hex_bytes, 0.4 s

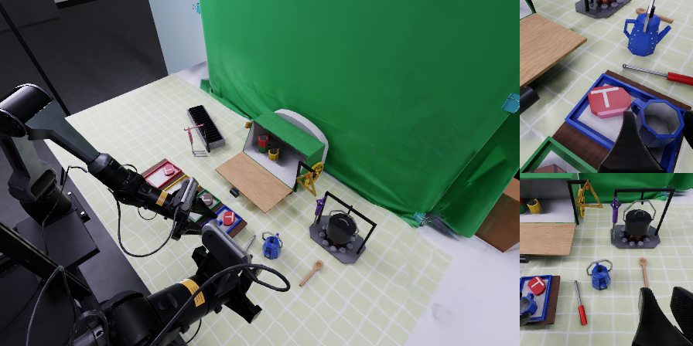R -13 481 200, 59 56 58, 70 -1 -71, 20. L -131 642 381, 84 53 -14, -17 0 -99, 44. Camera 698, 0 75 66, 100 0 0

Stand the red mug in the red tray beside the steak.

800800800800800800CBE96B6167A18907446D58DD
